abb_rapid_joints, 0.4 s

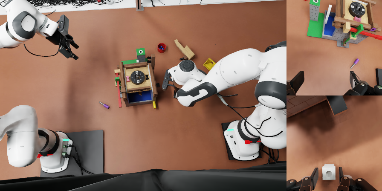R joints 73 12 -19 -150 11 162 -28, 266 -192 32, 0 0 -100, 95 -32 0, 44. L joints -83 -25 71 -133 -10 120 70, 433 351 276, -20 -50 -84, -95 -10 29, 88. Camera -165 28 1171, 35 -1 -94, -6 -100 -1
T_ROB_R: MoveAbsJ [73.2,12.3,-19.0,-150.2,11.4,162.1,-27.6], vmax, fine, tool0;
T_ROB_R: g_MoveTo 44.1;
T_ROB_L: MoveAbsJ [-83.4,-25.1,71.1,-132.7,-9.9,120.0,70.5], vmax, fine, tool0;
T_ROB_L: g_MoveTo 88.4;

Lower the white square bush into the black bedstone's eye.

T_ROB_R: MoveAbsJ [73.1,12.5,-19.0,-150.0,11.5,162.2,-27.7], vmax, fine, tool0;
T_ROB_R: g_MoveTo 43.6;
